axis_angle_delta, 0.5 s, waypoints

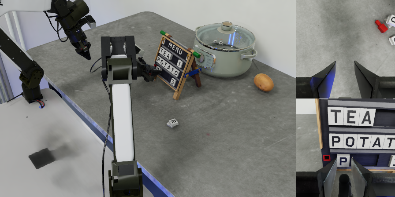R 413 84 67, 93 -10 -35, -10 -99 0, 24. L 237 297 99, 33 -7 -94, -23 -97 0, 31. Camera -263 -715 736, 49 62 -61, 78 -62 0

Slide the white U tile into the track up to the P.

right position: -3.5 -1.5 0.9; rotation: 0.16 0.99 0.02 5.7; gripper: 3.3
left position: 0.0 0.0 0.0; gripper: 3.1
